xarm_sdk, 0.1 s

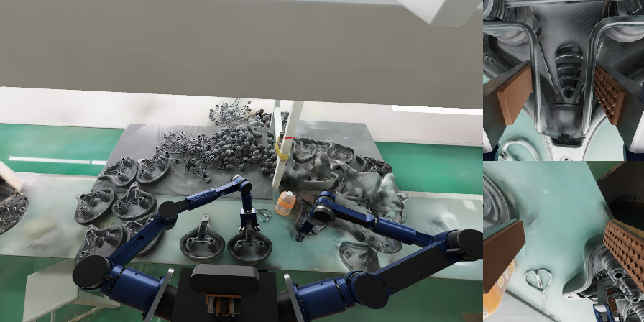R 273 -337 194, -11 8 -99, -80 59 14, 68. L 293 -88 85, -38 -13 -92, -4 99 -12, 49. Camera -78 -25 1224, 62 1 -79, 4 -100 3
right.set_servo_cartesian([273.3, -337.4, 193.7, 172.2, -0.3, -126.2])
right.set_gripper_position(764)
left.set_servo_cartesian([293.3, -88.4, 85.1, -172.5, -22.6, 179.7])
left.set_gripper_position(547)

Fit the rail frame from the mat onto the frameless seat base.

right.set_servo_cartesian([273.4, -337.4, 193.7, 172.2, -0.3, -126.2])
right.set_gripper_position(785)
left.set_gripper_position(113)
